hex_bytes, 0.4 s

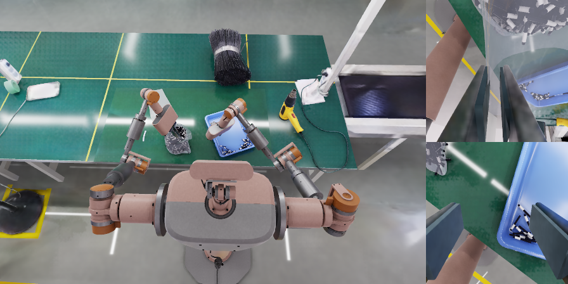R -5 1196 674, -22 96 15, 81 9 57, 53. L -211 1182 676, 40 88 -27, 39 10 92, 8. Camera 1354, -1 88 47, 100 1 0

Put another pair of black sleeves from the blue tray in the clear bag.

5ABA65A506A2553AD3555800800800800800800F5C
